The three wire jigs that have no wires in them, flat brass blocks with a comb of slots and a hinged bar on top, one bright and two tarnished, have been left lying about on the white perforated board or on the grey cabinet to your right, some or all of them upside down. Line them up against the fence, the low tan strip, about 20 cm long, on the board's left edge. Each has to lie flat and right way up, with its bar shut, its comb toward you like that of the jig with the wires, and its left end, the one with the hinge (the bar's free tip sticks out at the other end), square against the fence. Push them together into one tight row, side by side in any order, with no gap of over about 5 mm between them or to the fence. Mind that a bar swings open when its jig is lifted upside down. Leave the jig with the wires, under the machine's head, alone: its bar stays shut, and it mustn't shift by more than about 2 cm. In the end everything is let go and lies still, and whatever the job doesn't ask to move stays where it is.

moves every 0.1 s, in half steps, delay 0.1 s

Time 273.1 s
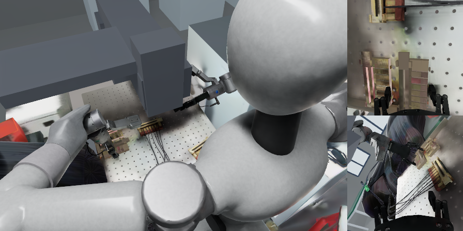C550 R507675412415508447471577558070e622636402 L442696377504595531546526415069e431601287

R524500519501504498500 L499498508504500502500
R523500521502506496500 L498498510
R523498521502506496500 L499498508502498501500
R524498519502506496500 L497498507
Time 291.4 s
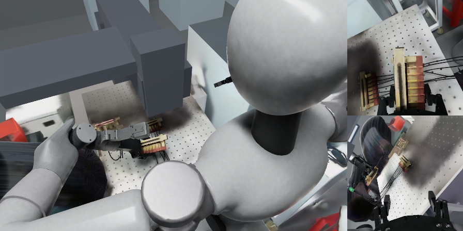C550 R549667439408528473501571570070e649616393 L480676365565568534518529406053e433603271

L489508506497496503490e499498508
L462528516486490507490e495496526
L431550527475484511490e490494552
L405562532469480517490e489492569
L388564536466476522490e491488579
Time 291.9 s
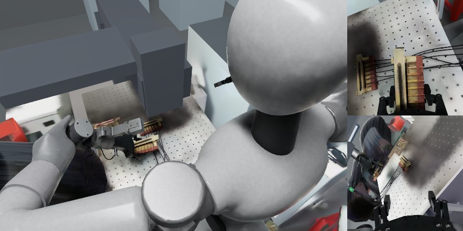C550 R549667439408528473501571570070e649616393 L469684369558576530525518405053e432602278

L384552536468474523490e496484583
L392538531471476522490e501484577
L412524527479480519490e503488563
L448510519486488511490e504492541
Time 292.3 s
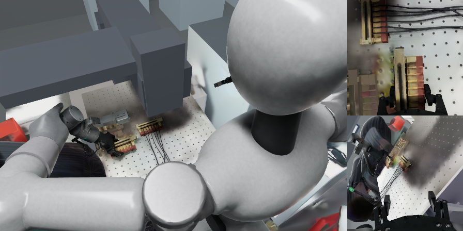C550 R549667439408528473501571570070e649616393 L447693375540589520540502409053e431600293

L480502506494496504490e501496518
L497500503
hold
hold
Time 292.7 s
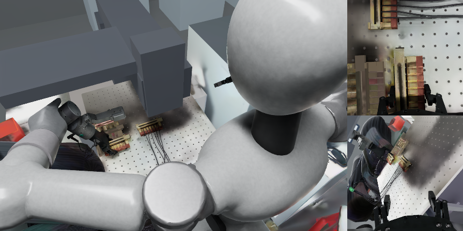C550 R549667439408528473501571570070e649616393 L442694376537591518544500410053e432599297

hold
L500504500
L498506499
L496510498
L497512497
L499512497
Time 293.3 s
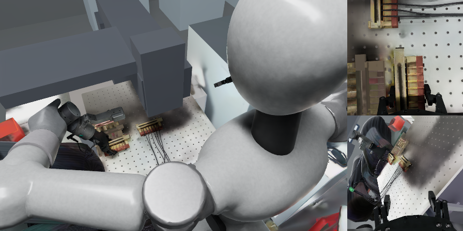C550 R549667439408528473501571570070e649616393 L442695377537591518544500410053e432599297

L499510497
L499508497
L495508496
L495510496
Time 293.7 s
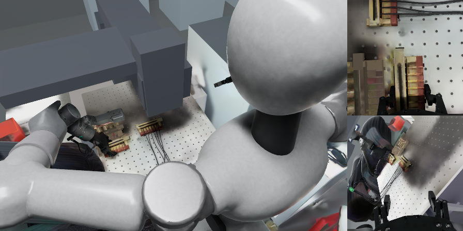C550 R549667439408528473501571570070e649616393 L441697376537591518544500410053e432600298

L493510495
L495508496
L497506497
L499504497
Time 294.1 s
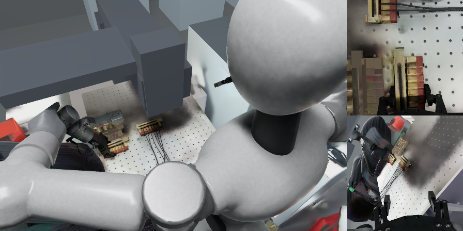C550 R549667439408528473501571570070e649616393 L440698376537591518543500410053e432600298

L498504499
L498504499
hold
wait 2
L498500499500502500518
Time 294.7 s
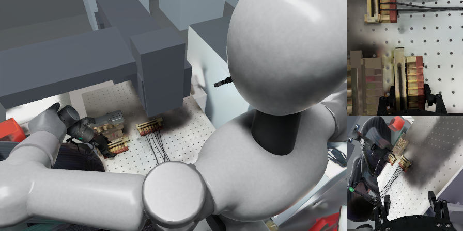C550 R549667439408528473501571570070e649616393 L440698376537591518543500410053e432600298

L498500499500502500518
L498500499500500500515
hold
hold
